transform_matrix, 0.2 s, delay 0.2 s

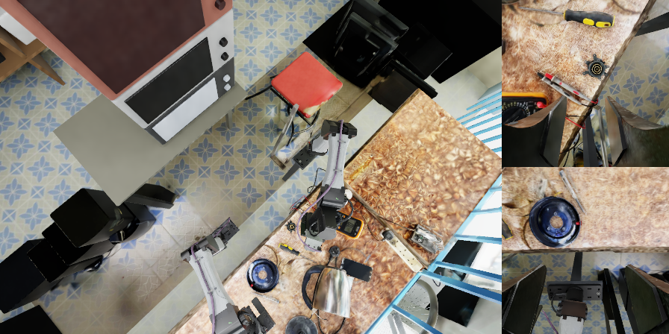R 273 -367 308, 46 0 -89, -1 -100 0, 87. L 222 7 195, 25 -54 -80, -87 -49 6, 43. Camera 22 -125 1271, -13 13 -98, 68 73 0
right matrix: 0.890 -0.014 0.455 0.273 -0.014 -1.000 -0.004 -0.367 0.455 -0.003 -0.890 0.308; gripper: 0.087
left matrix: 0.426 -0.870 0.250 0.222 -0.684 -0.490 -0.540 0.007 0.592 0.059 -0.804 0.195; gripper: 0.043

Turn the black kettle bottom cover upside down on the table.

left matrix: 0.048 -0.999 0.000 0.201 -0.736 -0.035 -0.676 -0.130 0.675 0.033 -0.737 0.145; gripper: 0.030
